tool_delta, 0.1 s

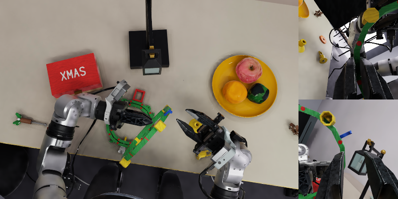R 76 587 104, -76 -50 42, 64 -45 62, 25. L -2 691 114, 97 -7 -23, -18 -86 -47, 6. Camera 828, 0 97 24, 100 0 0

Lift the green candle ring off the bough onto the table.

R501497503501501500499 L504516506494504496494
